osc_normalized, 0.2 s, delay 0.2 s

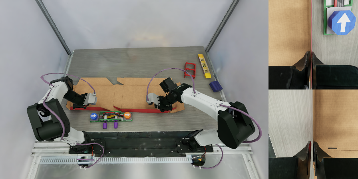R 204 -136 54, -1 42 -91, 100 -3 -3, 2. L 227 337 56, -3 -43 -90, -100 4 2, 3. Camera -112 24 853, 50 1 -87, -1 -100 -2

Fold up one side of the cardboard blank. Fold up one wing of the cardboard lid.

[-0.003, 0.030, 0.005, 0.000, 0.000, 0.000, 1.00, -0.005, 0.030, 0.005, 0.000, -0.003, 0.005, 1.00]
